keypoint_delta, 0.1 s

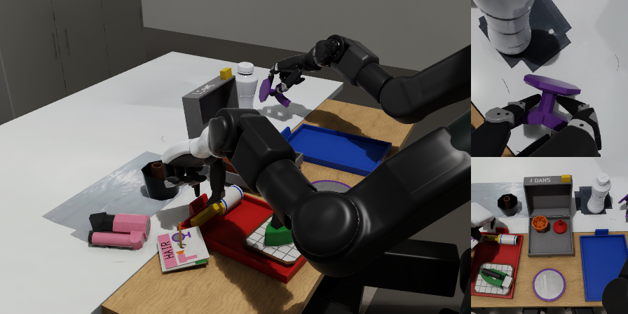R 96 500 1297, -54 84 3, -36 -27 89, 17, tips 21 73 204, 16 113 201, 3 68 134, -20 76 137, -43 84 138. L -57 519 796, 5 100 4, -59 0 80, 32, tips 6 88 184, 10 140 181, 20 97 133, 42 104 129, 65 111 125. Camera 578, 0 48 88, 100 -1 0

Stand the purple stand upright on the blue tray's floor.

R508498487501501527504501504t500500500 L497494505478502488476499468t500499500i500501500
